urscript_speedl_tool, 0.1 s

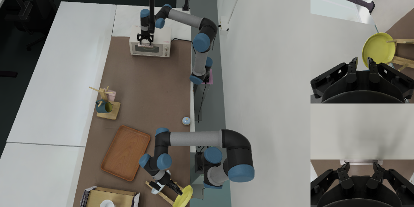R -75 1457 1307, -2 98 -18, 100 1 -8, 69. L 141 1375 118, 67 52 -52, -41 85 32, 30. Camera 1663, 0 89 45, 100 -1 0

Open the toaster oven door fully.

speedl(in_tool([-0.025, 0.000, 0.024, -0.01, 0.05, 0.00]), a=5) # right
rq_move(48) # right
speedl(in_tool([-0.001, -0.001, -0.025, -0.03, 0.00, 0.00]), a=5) # left
rq_move(174) # left
